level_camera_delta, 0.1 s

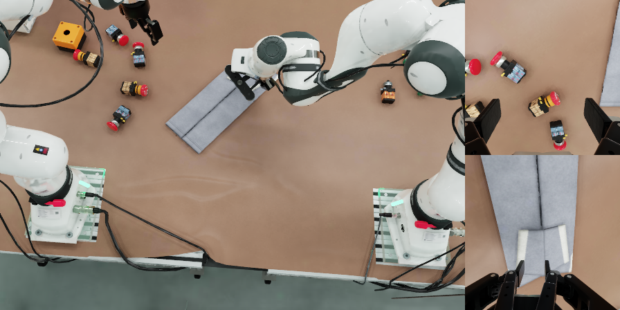R 84 1156 707, -6 93 36, -63 -32 71, 36. L -252 1024 763, 1 100 -3, 74 -2 -67, 89. Camera 1217, 1 94 35, 100 -1 0

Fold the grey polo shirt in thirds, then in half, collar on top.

R512477497494515505501 L479493486503498501501
